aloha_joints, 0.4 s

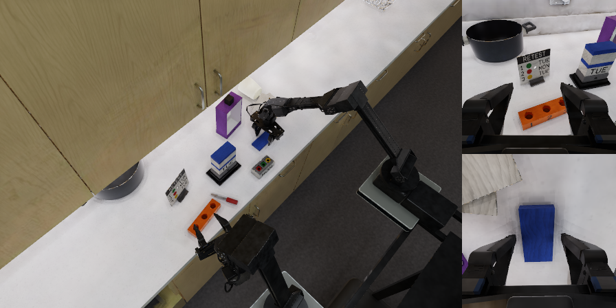R joints 10 52 -12 0 50 98, 495 -208 23, -2 0 -100, -100 -2 2, 61. L joints 6 21 71 21 -83 1, 347 258 199, 95 -24 -21, -25 -97 1, 65. Camera 29 487 1264, 35 -37 -86, -71 -70 1
[0.110, 0.374, 1.240, 0.363, -1.442, 0.013, 1.00, 0.167, 0.908, -0.216, 0.001, 0.877, 1.703, 0.94]

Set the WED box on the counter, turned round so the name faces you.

[0.110, 0.374, 1.240, 0.363, -1.442, 0.013, 1.00, 0.171, 0.871, -0.214, 0.002, 0.916, 1.707, 0.99]
